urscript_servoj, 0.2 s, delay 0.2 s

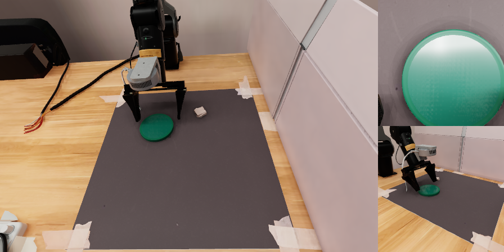R joints 1 81 -17 4 -4 -2, 267 4 29, 57 1 -82, 2 -100 0, 99. Camera 580 120 370, -62 -8 -78, -3 100 -8
servoj([0.0247, 1.4099, -0.2958, 0.0636, -0.0617, -0.0426])
rq_move(1)

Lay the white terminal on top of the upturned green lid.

servoj([0.2653, 1.3994, -0.4794, -0.0334, 0.3464, 0.0571])
rq_move(117)
